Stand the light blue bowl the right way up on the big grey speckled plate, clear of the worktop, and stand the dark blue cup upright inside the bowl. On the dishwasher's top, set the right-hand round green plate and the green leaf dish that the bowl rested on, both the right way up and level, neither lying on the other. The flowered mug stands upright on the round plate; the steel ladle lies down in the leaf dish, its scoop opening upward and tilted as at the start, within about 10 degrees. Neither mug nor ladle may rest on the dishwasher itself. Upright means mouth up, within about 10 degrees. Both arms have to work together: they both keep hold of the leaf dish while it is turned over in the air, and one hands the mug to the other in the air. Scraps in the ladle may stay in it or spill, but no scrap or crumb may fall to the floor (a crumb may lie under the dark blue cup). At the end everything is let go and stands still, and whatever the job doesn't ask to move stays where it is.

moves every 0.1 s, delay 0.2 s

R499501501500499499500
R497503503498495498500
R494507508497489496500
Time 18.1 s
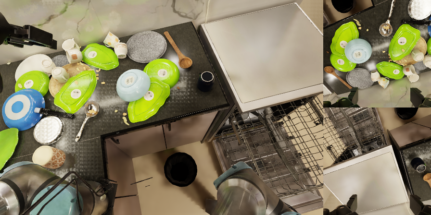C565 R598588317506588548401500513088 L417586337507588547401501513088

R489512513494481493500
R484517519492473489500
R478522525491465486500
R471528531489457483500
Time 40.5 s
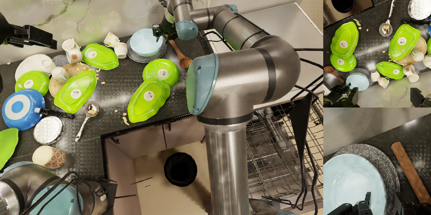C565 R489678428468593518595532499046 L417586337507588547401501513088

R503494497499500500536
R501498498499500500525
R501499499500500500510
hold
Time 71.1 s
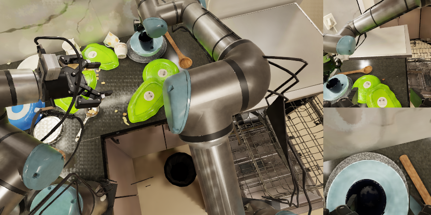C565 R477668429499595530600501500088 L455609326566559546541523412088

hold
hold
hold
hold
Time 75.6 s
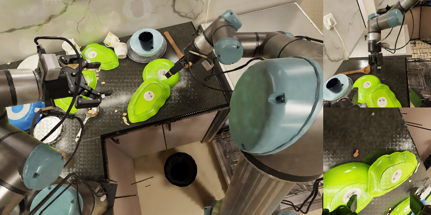C565 R497667366430570485460444427088 L455609326566559546541523412088

R493520480453535518500
R496514486462527514500
R498509491474517509500
R499506495485510505500
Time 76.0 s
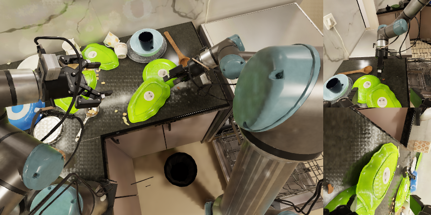C565 R495673360415551485454416472088 L455609326566559546541523412088

R499504497492505503500
R500503498496502501500
R500502499
hold
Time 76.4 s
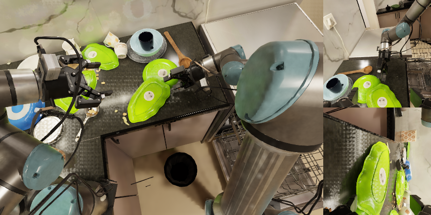C565 R494675358411543488458410491088 L455609326566559546541523412088

hold
hold
hold
hold
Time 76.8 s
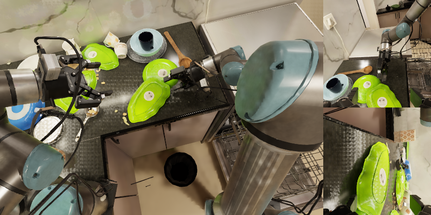C565 R494675358411543487458410493088 L455609326566559546541523412088

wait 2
R499504500
R498507500
R497510500
R496511499
R497510499
R495508498
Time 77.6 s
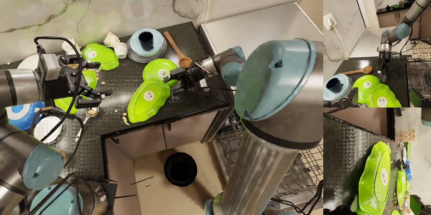C565 R494677359411543487458410492088 L455609326566559546541523412088

R494506498
R492505498
R492504498
R492504498
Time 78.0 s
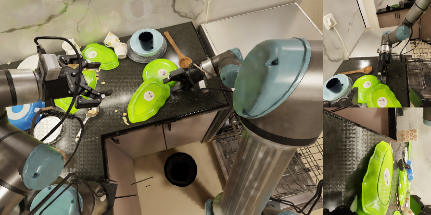C565 R493679358411543487457410492088 L455609326566559546541523412088

R492503498
R493503498
R494502498
R494502498
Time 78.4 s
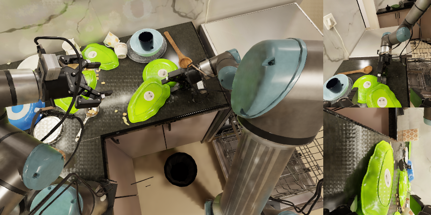C565 R491680358411543487457410492088 L455609326566559546541523412088

R495501498
R495501498
R495501499
R495501499
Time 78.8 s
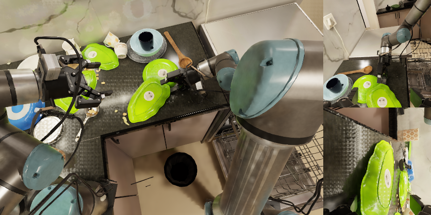C565 R490680358411543487457410492088 L455609326566559546541523412088

R495500499
R495500499
R495500498
R494500498
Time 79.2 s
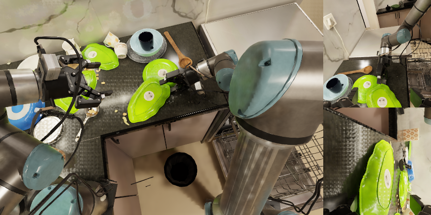C565 R489680358411543487457410492088 L455609326566559546541523412088

R494500498
R494501498
R496501499
R497501499
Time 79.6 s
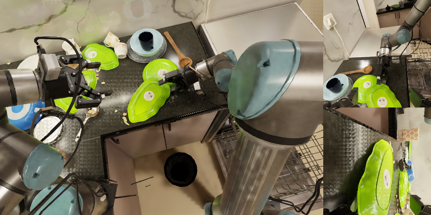C565 R488680358411543487457410492088 L455609326566559546541523412088

R498500499
hold
hold
hold
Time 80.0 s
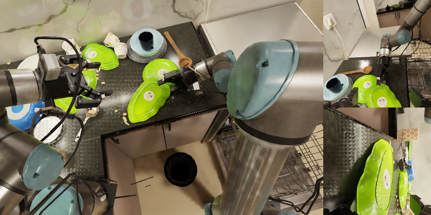C565 R488680358411543487458410492088 L455609326566559546541523412088

hold
R500496500500500502460
R501491500500500503460
R501485500499500504460
R502480501500500505490
R502481502500500505460
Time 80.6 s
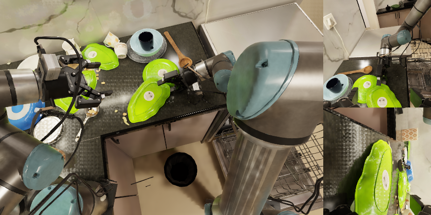C565 R487680357410542487459409493084 L455609326566559546541523412088

R502479502500500505460
R502478503500500505460
R502480503500500504460
R502480503500500505460
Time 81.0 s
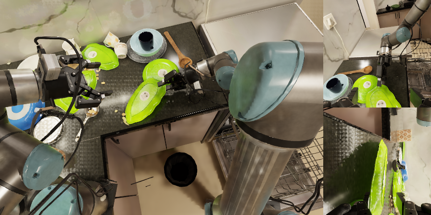C565 R487676357409538487462408494046 L455609326566559546541523412088

R502481502500500505468
R502485502500501504483
R502489502500501502490
R502493502501500501491
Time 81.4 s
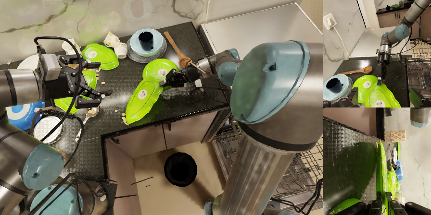C565 R487671357407534486466406494010 L455609326566559546541523412088

R501495502501500500492
R501497502
R501497502
R501498502
